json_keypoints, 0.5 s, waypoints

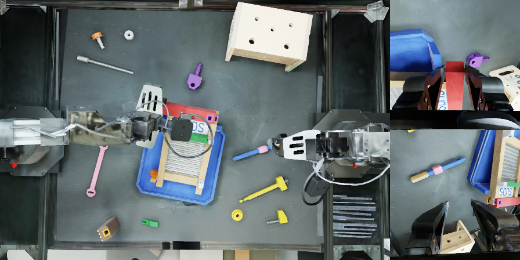R 3 -224 159, 0 39 -92, -8 92 39, 39. L 91 75 121, 31 -25 -92, 92 -17 35, 29. Camera -4 -1 859, 5 -2 -100, 1 -100 2
{"right": {"points": [2.4, -271.4, 269.0, 5.2, -251.4, 147.1, 0.3, -197.3, 170.1]}, "left": {"points": [54.2, 105.0, 231.3, 113.6, 70.4, 129.9, 68.1, 78.8, 112.4]}}

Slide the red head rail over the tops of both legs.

{"right": {"points": [2.2, -271.4, 269.2, 5.1, -251.2, 147.3, 0.2, -197.5, 170.2]}, "left": {"points": [54.1, 101.8, 230.2, 118.6, 66.7, 130.4, 61.9, 77.3, 109.0]}}
